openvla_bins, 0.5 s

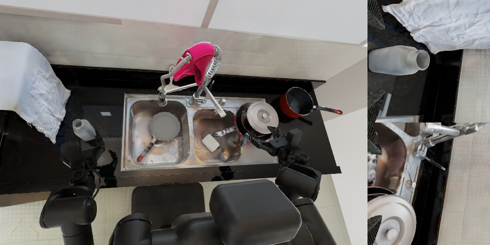R 356 25 925, -37 -57 74, 93 -25 27, 95. L -426 64 802, -40 -55 73, 91 -28 29, 95. Camera 1004, 20 -31 -93

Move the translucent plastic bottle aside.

128 128 128 128 128 128 255 113 109 155 128 128 128 255
